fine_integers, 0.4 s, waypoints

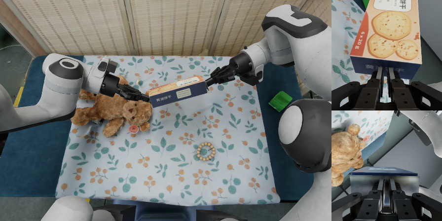R 527 -131 250, -47 85 -24, -70 -19 69, 7. L 462 97 227, -13 -91 -39, -66 -22 71, 7. Camera 142 -1 868, 39 3 -92, 6 -100 -1
52682,-13145,25003,-14016,18803,18247,702,46247,9670,22700,18293,-7911,3519,693

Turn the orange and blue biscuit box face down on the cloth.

46586,-7378,25876,-7689,21447,21848,723,44150,11236,25196,16128,-3042,2188,717
